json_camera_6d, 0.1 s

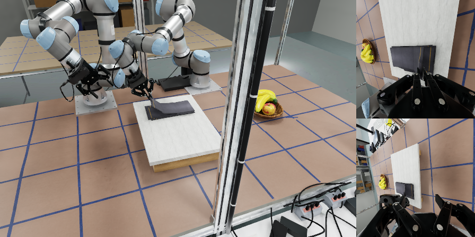R -323 -120 1102, 55 60 58, -80 59 14, 88. L -149 -113 1303, 43 68 59, -87 50 5, 12. Camera 815, 0 -83 -55
{"right": {"position": [-0.323, -0.120, 1.102], "rotation": [0.255, 0.542, -0.801, -0.796, 0.588, 0.145], "gripper": 0.088}, "left": {"position": [-0.149, -0.113, 1.303], "rotation": [0.262, 0.536, -0.802, -0.865, 0.499, 0.051], "gripper": 0.012}}

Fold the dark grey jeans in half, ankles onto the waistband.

{"right": {"position": [-0.331, -0.124, 1.078], "rotation": [0.255, 0.543, -0.800, -0.815, 0.566, 0.124], "gripper": 0.089}, "left": {"position": [-0.155, -0.107, 1.306], "rotation": [0.262, 0.539, -0.801, -0.841, 0.535, 0.085], "gripper": 0.000}}
